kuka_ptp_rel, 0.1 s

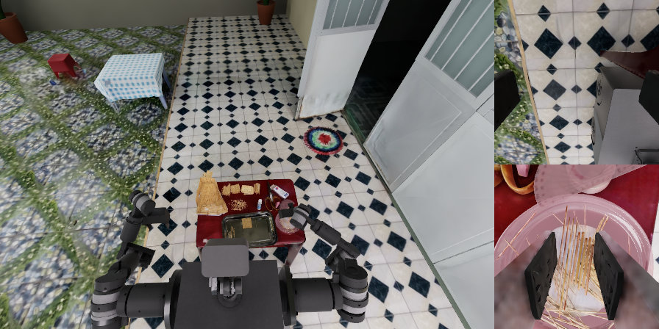R joints 137 -68 33 96 35 -91 -133, 457 -310 51, 35 5 -94, 14 -99 0, 25. L joints -120 -77 112 -114 -33 135 -39, 372 412 127, -3 -1 -100, 4 -100 1, 86. Camera -92 -48 1234, 62 -2 -79, -3 -100 0

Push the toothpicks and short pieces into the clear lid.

R: PTP_REL {A1 -0.99, A2 0.65, A3 -0.01, A4 0.33, A5 -0.51, A6 1.09, A7 -0.17}
R: GRIP(21.8)
